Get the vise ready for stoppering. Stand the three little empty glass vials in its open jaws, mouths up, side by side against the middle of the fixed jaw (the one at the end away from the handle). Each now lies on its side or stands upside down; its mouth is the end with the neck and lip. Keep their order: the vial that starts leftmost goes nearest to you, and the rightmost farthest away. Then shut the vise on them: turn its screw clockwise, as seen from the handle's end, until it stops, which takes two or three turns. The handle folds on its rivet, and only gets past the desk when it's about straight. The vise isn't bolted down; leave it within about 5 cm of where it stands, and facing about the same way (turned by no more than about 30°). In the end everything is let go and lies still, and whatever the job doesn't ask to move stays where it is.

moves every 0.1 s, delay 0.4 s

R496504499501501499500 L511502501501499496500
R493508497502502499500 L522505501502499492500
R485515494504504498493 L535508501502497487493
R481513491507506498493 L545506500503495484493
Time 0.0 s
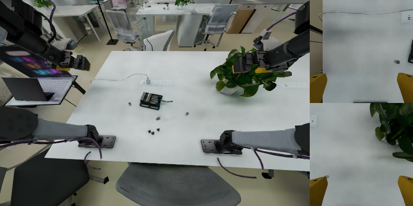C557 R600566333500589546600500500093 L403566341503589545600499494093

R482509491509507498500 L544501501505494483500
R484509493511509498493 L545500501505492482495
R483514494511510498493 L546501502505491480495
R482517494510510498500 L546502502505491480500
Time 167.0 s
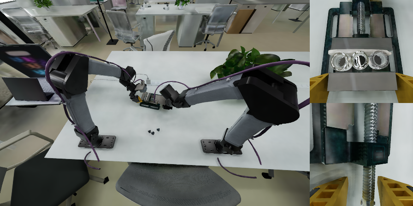C557 R515637340480577561515441579033 L475632348562577482473499404080

R496479504521506507484
R494477504515506510487
R494480501512505510490
R494480501511505510495
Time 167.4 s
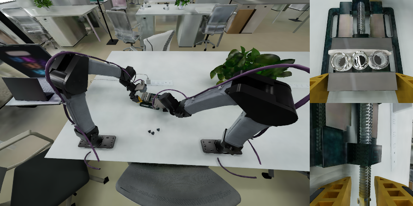C557 R515635341484559579511421561021 L475632348562577482473499404080

R494480501510505510495
R491473505504505515495
R487466510498505520490
R485467510490503521490
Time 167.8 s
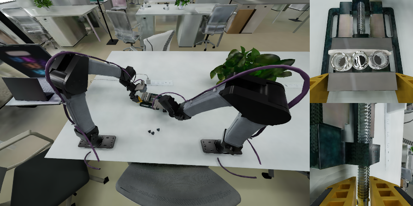C557 R515634342485556582511419557013 L475632348562577482473499404080

R483468510485502523490
R483471510483502522490
R483474510483503521490
R483478510484503519490
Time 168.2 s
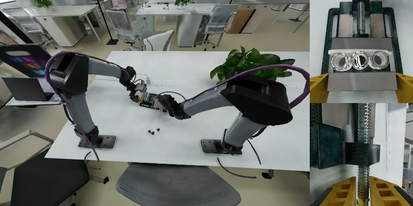C557 R515634342484562577512424564013 L475632348562577482473499404080

R484481510484503518490
R484483510484503517490
R484484510484503516490
R484485510483503516490
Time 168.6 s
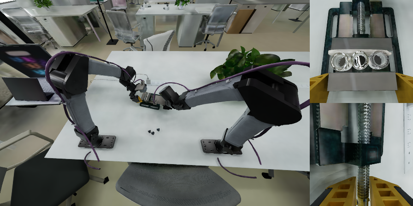C557 R515635341479580557517446582013 L475632348562577482473499404080

R484486510483503515490
R485487509483502514490
R485488509483502514490
R486489508483502513490
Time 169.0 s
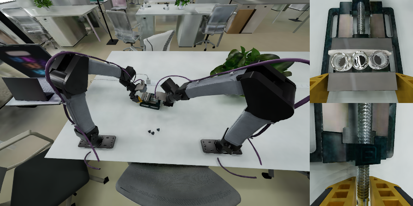C557 R514636340473590534520471593013 L475632348562577482473499404080

R486490507482502513490
R487490507482502512490
R488491506482502512490
R489492505481502511490
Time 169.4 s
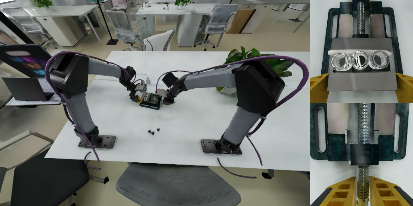C557 R514636339467594510522498598013 L475632348562577482473499404080

R489492505481502511490
R490492504480502510490
R491493503480503510490
R491493502480503509490
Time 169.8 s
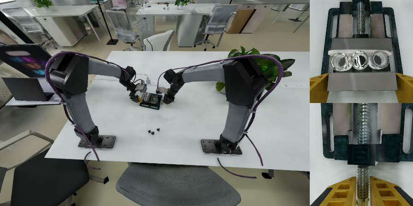C557 R514636337461591486521524595013 L475632348562577482473499404080

R492493502479503509490
R492493501478503509490
R493493501478503509490
R493493501478503508490
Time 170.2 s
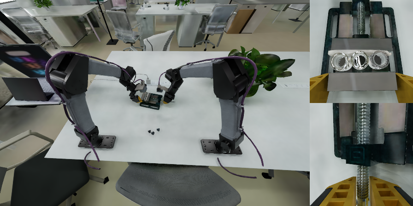C557 R513635336455582464519549585013 L475632348562577482473499404080

R493493501478504508490
R493494502485504506490
R494495503492504505490
R494496504497503504490
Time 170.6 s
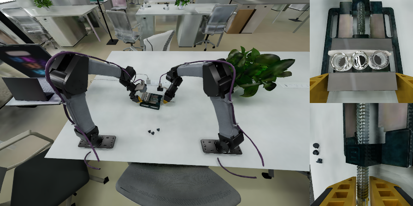C557 R513635335450567445516570570013 L475632348562577482473499404080

R494496504499503503490
R494496504499503503490
R494496504500504503490
R494496504500504503490
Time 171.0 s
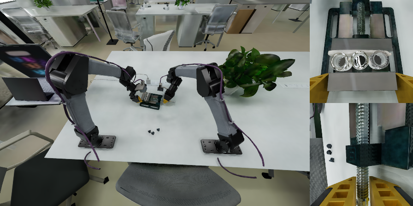C557 R513634335449558437515578560013 L475632348562577482473499404080

R494496504500503503490
R494496504500503503490
R494496504500503503490
R494496504500504503490
R494496504500503503490
R494496504500503503490
R494496504500503503515
R494496504500503503515
R494496504500503503512
R494500499
R494501494
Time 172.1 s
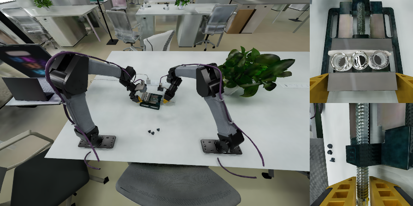C557 R513634335448558437515579560014 L475632348562577482473499404080

R496501494
R497500492506498496506
R497498489514497493506
R497497489521497491507
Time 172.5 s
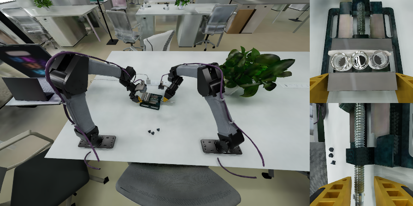C557 R513633338443556440514579560026 L475632348562576481472499404080

R496494494527496490505
R495495502531497490506
R498500508532499490500
R499504510532501489500
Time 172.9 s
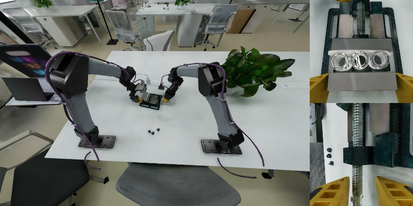C557 R513634336445560442515575564033 L475632348562576481472499404080

R499504513532502490500
R498502514533503490500
R497499516534503491500
R497497517535504492500
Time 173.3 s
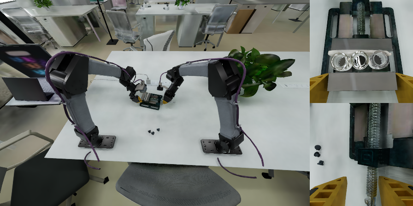C557 R512632335450576458516556581038 L475632348562576481472499404080

R496495519535504492500
R497494520535505492505
R497492521535506493505
R497490521536506494500
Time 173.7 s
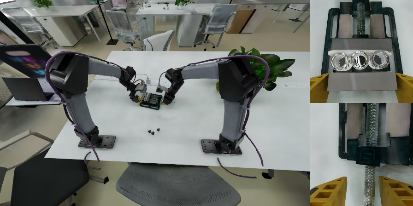C557 R512634335455587479519532593038 L475632348562576481472499404080

R497487521537507494500
R497484522537507495500
R497481523538507495500
R498480523538507496500
